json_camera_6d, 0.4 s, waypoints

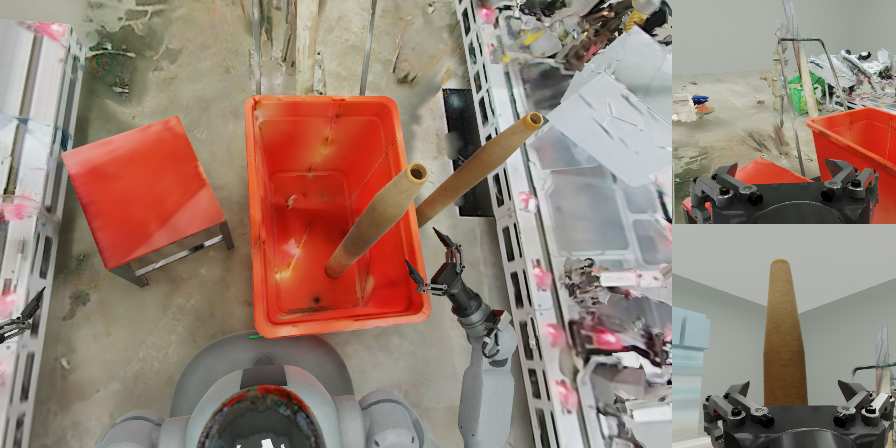R 178 43 851, -62 -74 -26, 66 -67 34, 97. L -593 103 756, 29 -78 56, 93 37 3, 97. Camera 1533, 17 -29 -94
{"right": {"position": [0.178, 0.043, 0.851], "rotation": [0.429, -0.039, -0.902, 0.659, -0.670, 0.342], "gripper": 0.097}, "left": {"position": [-0.593, 0.103, 0.756], "rotation": [0.233, -0.512, -0.827, 0.929, 0.370, 0.033], "gripper": 0.097}}

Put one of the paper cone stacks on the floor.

{"right": {"position": [0.110, -0.014, 0.849], "rotation": [0.481, 0.015, -0.877, 0.620, -0.712, 0.328], "gripper": 0.097}, "left": {"position": [-0.593, 0.103, 0.756], "rotation": [0.233, -0.512, -0.827, 0.929, 0.370, 0.033], "gripper": 0.097}}
